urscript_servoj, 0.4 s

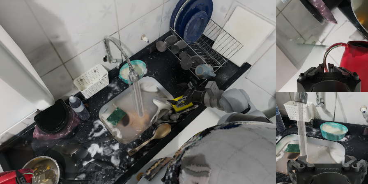R joints -122 73 72 135 20 -32 -38, 294 -343 167, 78 22 -59, 26 -97 -1, 102. L joints 116 -60 -45 -114 95 17 -22, 417 367 236, 99 -8 13, 15 64 -75, 12. Camera 85 62 985, 35 -30 -89, -66 -75 0
servoj([-2.1237, 1.2799, 1.2503, 2.3522, 0.3491, -0.5568, -0.6653]) # right
rq_move(0) # right
servoj([2.0257, -1.0478, -0.7828, -1.9940, 1.6612, 0.2960, -0.3783]) # left
rq_move(225) # left

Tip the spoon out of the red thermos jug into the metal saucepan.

servoj([2.0841, -1.0241, -0.8083, -2.1064, 1.8164, 0.3642, -0.2962]) # left
rq_move(255) # left
